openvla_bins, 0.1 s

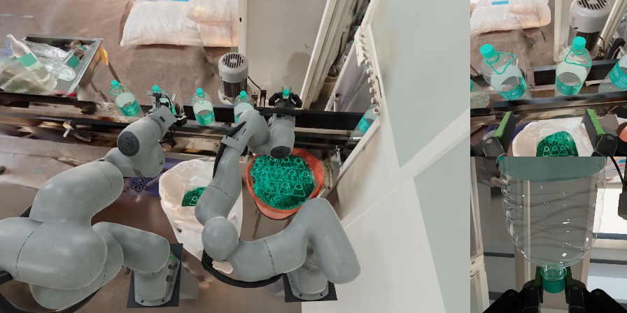R 217 -277 1126, 18 -77 61, -98 -11 15, 28. L -248 -169 1056, 15 -40 90, 98 14 -10, 88. Camera 1182, -1 -50 -86

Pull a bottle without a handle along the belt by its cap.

127 129 128 128 128 128 0 128 128 128 128 128 128 255
